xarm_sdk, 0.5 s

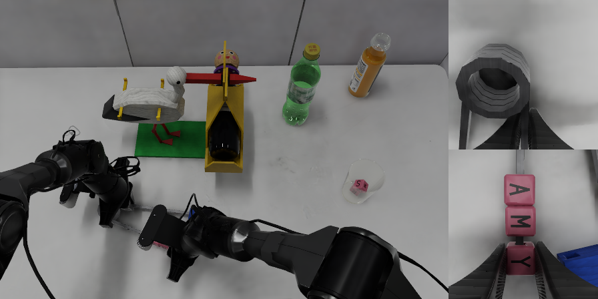R 221 79 22, 13 31 -94, 93 -37 0, 21. L 313 195 17, -3 -17 -99, 99 -14 0, 6. Camera -1 -13 879, 46 0 -89, 0 -100 0
right.set_servo_cartesian([220.9, 78.9, 21.9, 179.8, -19.5, 68.6])
right.set_gripper_position(182)
left.set_servo_cartesian([313.2, 195.3, 17.1, -179.9, 9.9, 82.1])
left.set_gripper_position(49)

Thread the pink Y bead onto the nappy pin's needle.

right.set_servo_cartesian([229.7, 104.6, 24.7, 179.8, -20.1, 68.6])
right.set_gripper_position(81)
left.set_servo_cartesian([313.3, 195.7, 17.1, -179.9, 9.9, 82.2])
left.set_gripper_position(0)
